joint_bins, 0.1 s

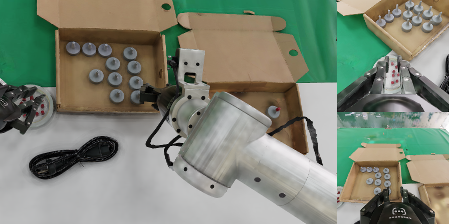R joints 39 0 -148 80 -8 -77 152, 433 -10 83, 51 -3 -86, -7 -100 -1, 39. L joints -26 -45 117 -58 -111 43 0, 428 243 66, 49 -51 -71, -72 -69 0, 17. Camera 141 210 865, 28 -28 -92, -11 -96 26

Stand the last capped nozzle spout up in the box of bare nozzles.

123 144 131 144 132 128 129 84 133 122 125 121 125 129 125 27
